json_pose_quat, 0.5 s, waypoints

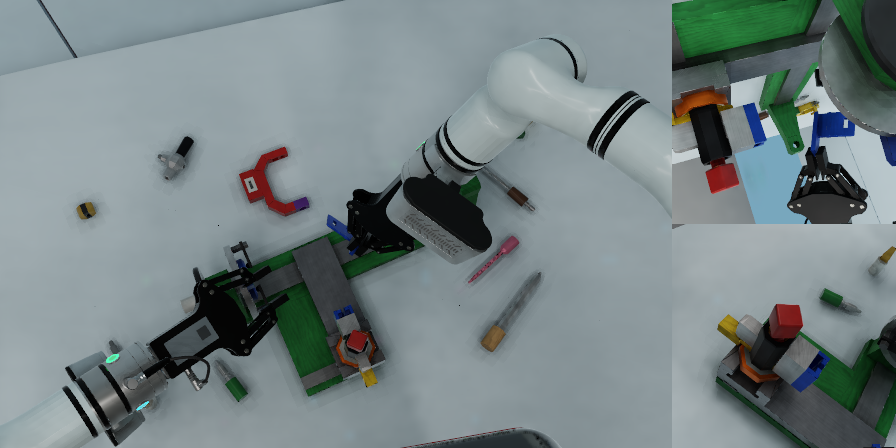R 338 -40 125, -13 51 -85, 71 65 28, 4. L 299 74 193, 37 -90 -23, 91 29 30, 28. Camera 112 49 1063, 26 -7 -96, -26 -97 0
{"right": {"position": [0.338, -0.040, 0.125], "rotation": [0.165, -0.357, -0.892, -0.222], "gripper": 0.004}, "left": {"position": [0.299, 0.074, 0.193], "rotation": [0.563, 0.533, 0.575, -0.261], "gripper": 0.028}}

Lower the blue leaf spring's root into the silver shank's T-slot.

{"right": {"position": [0.306, -0.029, 0.145], "rotation": [0.268, -0.464, -0.797, -0.278], "gripper": 0.000}, "left": {"rotation": [0.562, 0.534, 0.575, -0.261], "gripper": 0.029}}
